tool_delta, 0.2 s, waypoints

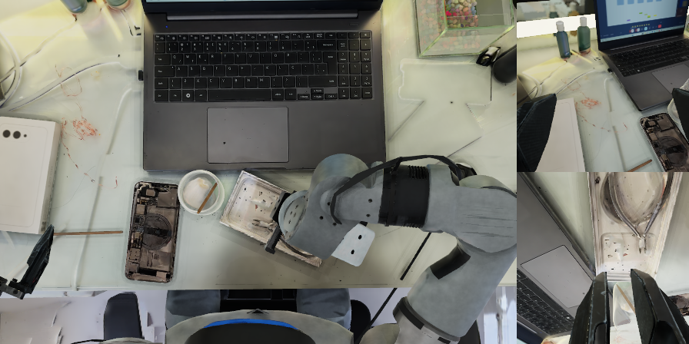R 50 760 19, -10 99 11, -45 6 -89, 15. L -277 673 5, 37 28 89, 93 -4 -37, 82. Camera 862, 1 100 9, 100 -1 0

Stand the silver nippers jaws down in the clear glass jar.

R519498515497500477501 L500500500500500500500
